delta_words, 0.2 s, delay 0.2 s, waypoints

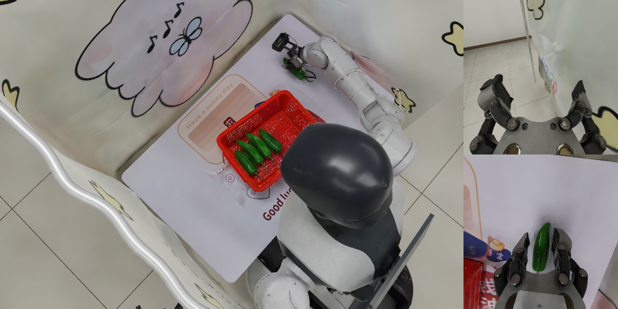R 225 1567 809, -41 87 27, 57 1 82, 47. L -203 1266 -62, -45 27 85, 89 -1 47, 121. Camera 1608, 0 97 26, 100 0 0

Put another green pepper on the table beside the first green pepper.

R left 19 up 91 near 75 tipaway 1 open 1
